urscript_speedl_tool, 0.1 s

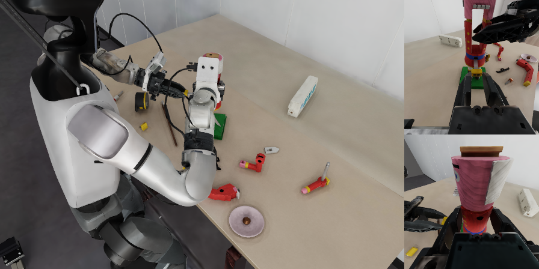R 24 462 697, 14 26 96, 99 0 -15, 46. L -57 507 714, 94 29 -15, -15 -1 -99, 19. Camera 624, 0 69 73, 100 0 0

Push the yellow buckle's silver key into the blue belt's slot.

speedl(in_tool([0.000, 0.000, 0.000, 0.00, 0.00, 0.00]), a=5) # right
rq_move(144) # right
speedl(in_tool([-0.004, -0.001, -0.002, 0.00, 0.00, 0.00]), a=5) # left
rq_move(232) # left
